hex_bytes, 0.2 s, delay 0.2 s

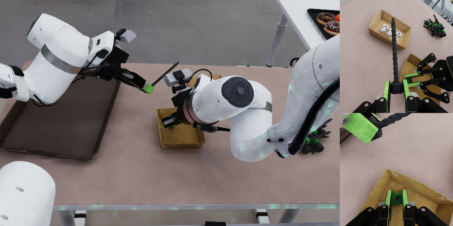R 56 688 717, -35 79 51, 83 0 56, 21. L -24 612 771, 79 60 12, 47 -47 -75, 25. Camera 709, 5 67 74, 100 -8 0

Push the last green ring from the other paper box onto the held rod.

8DC84872282E7948DAFFF800800800800800800FFA
